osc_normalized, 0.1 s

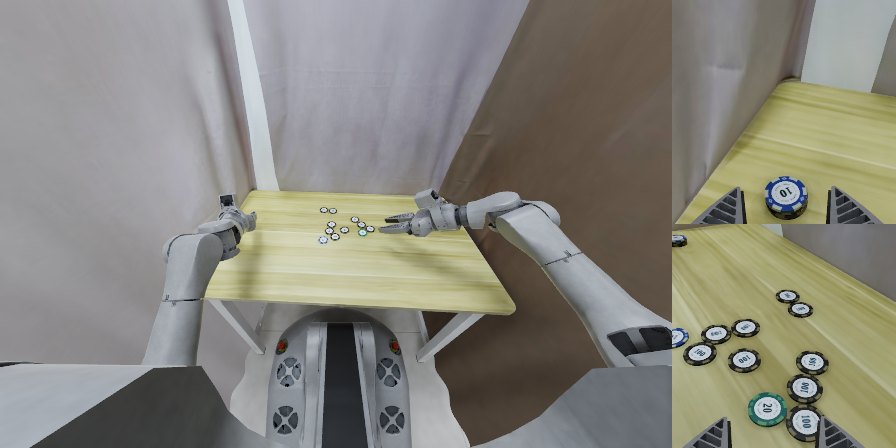R 417 -166 86, 47 66 -58, 82 -57 3, 51. L 469 369 81, 83 26 -50, 29 -96 0, 51. Base. Camera -109 25 571, 74 -1 -68, 0 -100 1

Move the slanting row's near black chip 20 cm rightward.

[0.062, -0.006, -0.059, -0.021, 0.016, 0.072, 0.13, 0.000, 0.000, 0.000, -0.004, 0.003, 0.002, 0.13, 0.000, 0.000, 0.000]
